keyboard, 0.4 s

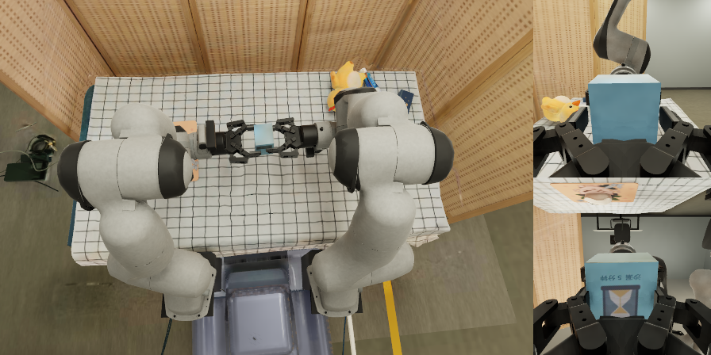R 20 958 454, -100 0 -10, 10 0 -100, 63. L -15 956 450, 99 -1 10, 10 0 -99, 85. Camera 1170, 1 95 32, 100 -1 0

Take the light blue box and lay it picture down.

R> x40 L> x40
